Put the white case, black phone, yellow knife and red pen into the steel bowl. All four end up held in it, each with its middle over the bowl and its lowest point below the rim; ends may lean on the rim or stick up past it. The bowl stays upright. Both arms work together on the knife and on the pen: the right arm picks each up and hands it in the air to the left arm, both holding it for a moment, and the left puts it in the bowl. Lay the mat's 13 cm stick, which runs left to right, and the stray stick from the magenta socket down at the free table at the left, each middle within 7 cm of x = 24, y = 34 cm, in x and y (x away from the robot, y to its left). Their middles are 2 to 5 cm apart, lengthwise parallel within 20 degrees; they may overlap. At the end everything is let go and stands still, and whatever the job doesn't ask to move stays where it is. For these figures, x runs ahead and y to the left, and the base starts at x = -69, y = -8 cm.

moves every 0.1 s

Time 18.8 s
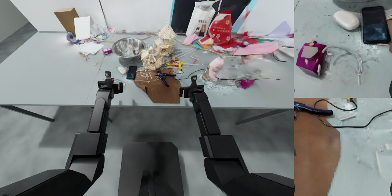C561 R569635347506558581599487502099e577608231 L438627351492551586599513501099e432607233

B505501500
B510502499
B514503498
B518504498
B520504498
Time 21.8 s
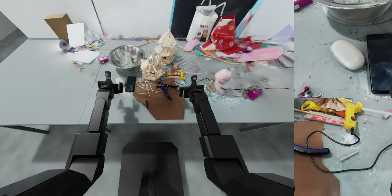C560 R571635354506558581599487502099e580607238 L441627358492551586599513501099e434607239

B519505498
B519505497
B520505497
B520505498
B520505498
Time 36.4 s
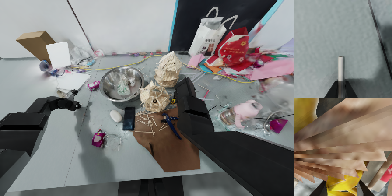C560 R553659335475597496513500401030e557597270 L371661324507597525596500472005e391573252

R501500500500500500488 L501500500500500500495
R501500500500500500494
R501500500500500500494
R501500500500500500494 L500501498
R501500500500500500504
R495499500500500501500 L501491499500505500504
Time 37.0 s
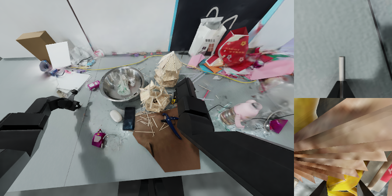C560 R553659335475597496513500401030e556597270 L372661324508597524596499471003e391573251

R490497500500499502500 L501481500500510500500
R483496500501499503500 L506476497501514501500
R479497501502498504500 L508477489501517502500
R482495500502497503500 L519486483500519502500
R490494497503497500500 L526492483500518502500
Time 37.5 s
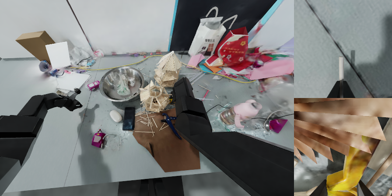C560 R547658335469595497516502401030e554597269 L382653321515597521585498447003e388572245

R497496497503498498500 L520494489501513502500
R498493491504497499500e507508484 L519494488501513502500
R500488489506495499500e512511478 L523493486501515501500
R506491492506495497500 L517495487500512502500
R520487487510498497500 L518496486500513502500
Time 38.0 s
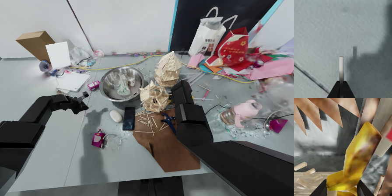C560 R543654331467594501522509403030e556601261 L395651317520596518571499429003e388574239

R522480482514499499500 L523494485500516501500
R520485483512500498500 L517496487500513502500
R518481484512499497500e521510466 L515496487500511502500
R516471486516497498500e524508464 L518495486500513502500
R520470485516496495500 L519496485499513502500
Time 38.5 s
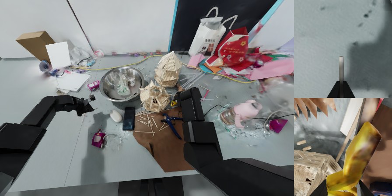C560 R549645323466592520525529408030e563606245 L407650312523596514553500415003e388574237

R515475483513498497500 L512498488499509502500
R509474489512498498500 L506498492500506501500
R508475491511498499500e516501478 L504499492500505501500
R510481492509499499500e518500481 L501500492499504501500
R513485492507499496500 L500500492499503501500
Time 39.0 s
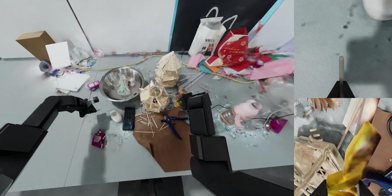C560 R552636318466588534528544414030e567607233 L412649310525596512545500411003e388574237

R506487494508499498500 L497500494
R504489495508498498500 L496500495
R504490494507499499500e507500485 L495501495
R504490495507500500500e508499486 L495501494
R507490495506499498500 L494501495
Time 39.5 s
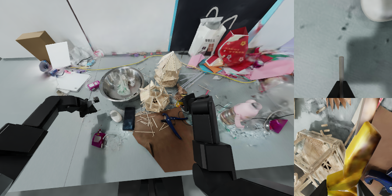C560 R552632317465584543530553421030e568608228 L412649310525596512545500410003e388574237

R507490494506499498500 L495501495
R506493496505500498500 L495500496
R506496496 L497500497
R504498497
R503497498
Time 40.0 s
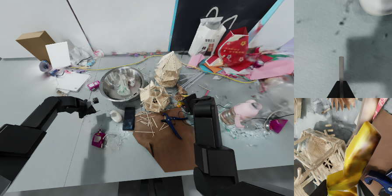C560 R553630316466582546532556424030e569608225 L411649309524597511544500410003e387574236

R503498497
R502499498
R502500498
hold
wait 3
R500495496501497501500 L500511500
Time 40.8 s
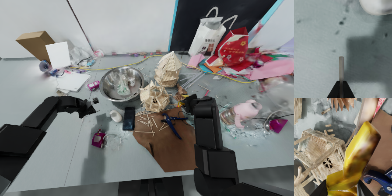C560 R553630315466582547532557424030e569607223 L411649309523597511544500410003e387574236

R499490491503494502500 L499522500
R501484485506490502500 L501525499
R501480480507488502500 L503522501
R502477478508488502500 L505515506
R500475479508488503500 L503511509
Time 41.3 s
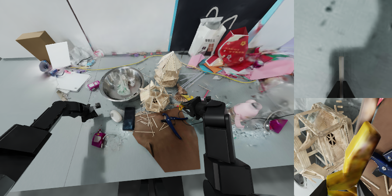C560 R552621307452574547541567438030e576606214 L410660305523597509543499410003e389575237

R499477480508488503500e530490479 L502504511502499500514
R499478481508487503500e533488481 L503500509501499500514
R499481480508486500500 L504498508501500499510
R489482482508486503500 L505498509
R486485484507487504500 L504488509500498495500
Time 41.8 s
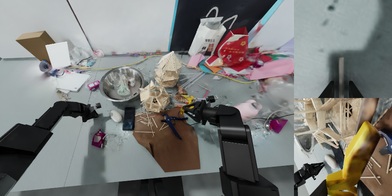C560 R547611297435563544548578460030e585602205 L410660305523597509543498410015e389575238

R487487486507488503500e521490490 L503478509498496491500
R484489487507487503500e523490494 L504467510497494487500
R481493486507485501500 L502462508496493486500
R474494488506486504500 L505465505496493486507
R472496489506486504500 L512470501495493486507
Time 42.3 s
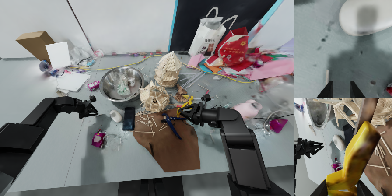C560 R539605292423552537550585483030e591599202 L418645306548587504548477415019e387574238

R482500493503491502500e513496504 L509485500496496492505
R481503493502492502500e514496506 L512489495496497493505
R479503492504488501500 L522483493494495487500e492491498
R480503494502490503500 L515488491496498492500e493491497
R481506497502491503500 L515490487495499492500
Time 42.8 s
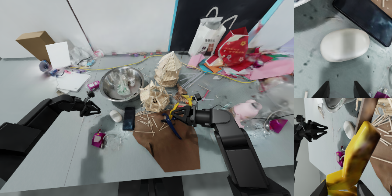C560 R529603288416546528547588499030e594598204 L426636305564577503549462421025e385571237

R476504497504489503500 L525484488494496487500
R480504499502491502500 L519490490496499492500
R479503500503491502500e505502517 L519489488495499491506
R474502498505488503500e504502520 L524483490494496487506
R481504498503490502500 L517489490496499492500
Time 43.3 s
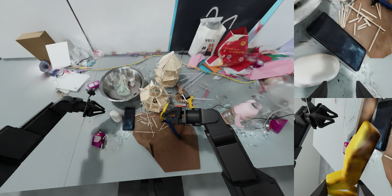C560 R518601286409539517541590515030e594599209 L438629302578562502544446428029e384570235

R483505500503492502500 L519489489495498491500
R476504497505489502500 L524482491494495486500
R480504499502491502500 L519488489497499491500
R479504500503491502500e500503521 L520489489496499490506
R473503498505489503500e497504525 L525483491494496486506
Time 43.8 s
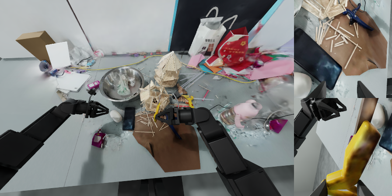C560 R509601284406534505534589529030e594600215 L447621300589545503537432436033e384571233

R479504498503491502500 L521488491496498490500
R480504500503491502500 L522488488496498490500
R473502498504488503500 L528481492494495485500
R476502500502492502500 L524487490496498489500
R477502500503493502500 L526487490496498489506
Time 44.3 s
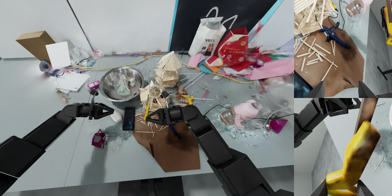C560 R499600282405530494525588540030e591602223 L457614297596528506527422444035e385572229

R475502497505490503500e494502525 L528482491495496486506
R479503500503492502500e496501525 L524485490497498488500
R486503502501494500500 L526485489496498488500
R488504500501495500500 L528481492494495486500
R489503500501496500500 L525484490496498488500
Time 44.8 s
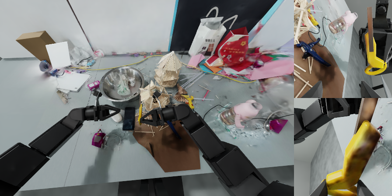C560 R492600281405528485518586548030e590602230 L468606294599509512513413452039e388576225

R492502502 L527483490496498488507
R495503502 L528482493495496487506
R496503503 L524484491497498489500
R496503503e502498509 L526490494499500493500
R496502503e503498510 L525493500499499497500
